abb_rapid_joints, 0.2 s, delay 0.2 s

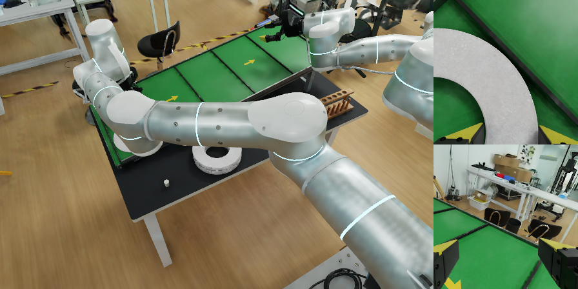R joints -82 67 -25 108 -2 97 -21, 938 -252 265, 75 57 -34, 65 -74 17, 85. L joints 78 50 6 44 91 5 -41, 972 412 89, 0 -12 -99, -70 -71 9, 49. Camera -86 567 958, 57 -31 -76, -49 -87 -1
T_ROB_R: MoveAbsJ [-82.5,67.5,-24.9,108.0,-1.9,97.4,-21.1], vmax, fine, tool0;
T_ROB_R: g_MoveTo 84.6;
T_ROB_L: MoveAbsJ [78.1,49.9,5.8,44.4,91.2,4.9,-40.8], vmax, fine, tool0;
T_ROB_L: g_MoveTo 49.3;

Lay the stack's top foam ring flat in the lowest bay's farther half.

T_ROB_L: MoveAbsJ [76.8,49.5,7.0,43.7,91.8,5.7,-40.7], vmax, fine, tool0;
T_ROB_L: g_MoveTo 42.5;
